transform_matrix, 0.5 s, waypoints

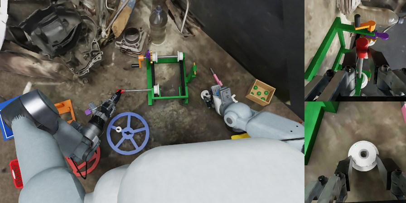R 366 -247 32, 48 12 -87, 25 -97 0, 35. L 389 168 139, 79 -58 -21, 26 0 97, 16. Camera 104 48 1194, 22 -2 -98, -9 -100 0
right matrix: 0.840 0.248 0.482 0.366 0.215 -0.969 0.124 -0.247 0.498 0.000 -0.867 0.032; gripper: 0.035
left matrix: 0.557 0.259 0.789 0.389 0.818 -0.004 -0.576 0.168 -0.146 0.966 -0.214 0.139; gripper: 0.016

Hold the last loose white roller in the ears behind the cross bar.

right matrix: 0.864 0.205 0.460 0.336 0.100 -0.965 0.243 -0.244 0.494 -0.164 -0.854 0.102; gripper: 0.000
left matrix: 0.556 0.259 0.790 0.389 0.819 -0.005 -0.574 0.168 -0.145 0.966 -0.215 0.139; gripper: 0.000
